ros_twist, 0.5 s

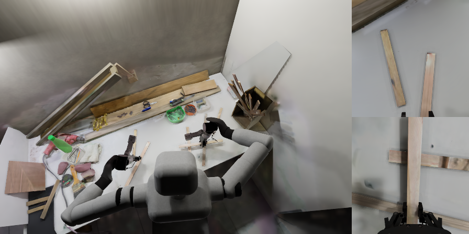R 381 -205 44, -1 14 -99, 100 6 0, 19. L 316 274 62, 43 -12 -90, -28 -96 0, 43. Camera -118 2 1311, 51 -3 -86, -9 -100 -2

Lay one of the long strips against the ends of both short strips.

right_twist: {linear: {x: -0.001, y: -0.013, z: 0.014}, angular: {x: 0.00, y: 0.00, z: 0.00}}
right_gripper: {position: 0.008}
left_twist: {linear: {x: -0.025, y: -0.005, z: -0.005}, angular: {x: 0.01, y: 0.08, z: -0.10}}
left_gripper: {position: 0.044}
